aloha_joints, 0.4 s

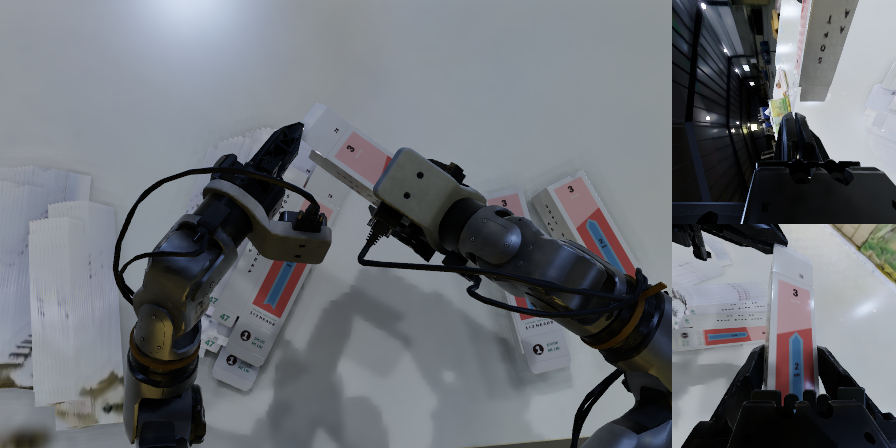R joints -70 -59 36 -19 81 66 -3, 334 -50 149, 54 49 -68, 78 -59 20, 51. L joints -42 19 -1 -18 55 -11 -67, 378 45 188, 80 -55 -26, -19 19 -96, 2. Camera 102 13 916, 25 -1 -97, -3 -100 0
[-0.729, 0.335, -0.014, -0.322, 0.955, -0.192, -1.167, 0.02, -1.219, -1.029, 0.621, -0.333, 1.406, 1.153, -0.045, 0.63]

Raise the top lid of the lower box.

[-0.755, 0.219, 0.060, -0.347, 0.922, 0.040, -1.272, 0.00, -1.259, -0.981, 0.620, -0.300, 1.440, 1.191, -0.100, 0.47]
